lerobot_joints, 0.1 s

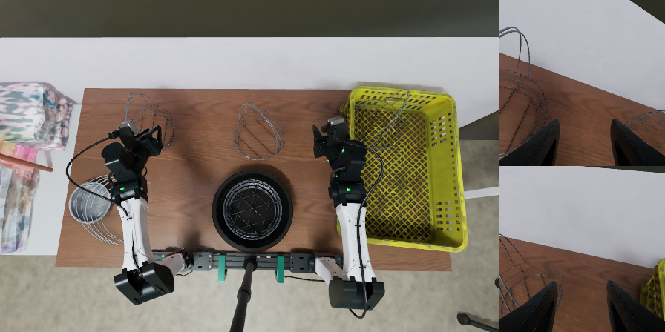R joints -1 81 70 -11 -16 -7, 452 -219 331, 90 24 -36, 26 -96 3, 43. L joints 19 84 68 -10 26 -17, 445 333 299, 91 -14 -39, 5 -90 43, 44. Camera 149 -1 1102, 22 1 -98, 2 -100 -1
{"right_j1.pos": -1.1, "right_j2.pos": 81.1, "right_j3.pos": 70.0, "right_j4.pos": -10.6, "right_j5.pos": -15.6, "right_j6.pos": -7.3, "right_grip.pos": 47, "left_j1.pos": 19.2, "left_j2.pos": 83.9, "left_j3.pos": 67.9, "left_j4.pos": -9.9, "left_j5.pos": 26.3, "left_j6.pos": -16.6, "left_grip.pos": 48}

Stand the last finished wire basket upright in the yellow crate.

{"right_j1.pos": 5.0, "right_j2.pos": 88.7, "right_j3.pos": 71.9, "right_j4.pos": -6.6, "right_j5.pos": -27.4, "right_j6.pos": -12.5, "right_grip.pos": 49, "left_j1.pos": 30.5, "left_j2.pos": 86.1, "left_j3.pos": 70.6, "left_j4.pos": -11.2, "left_j5.pos": 34.7, "left_j6.pos": 6.0, "left_grip.pos": 48}
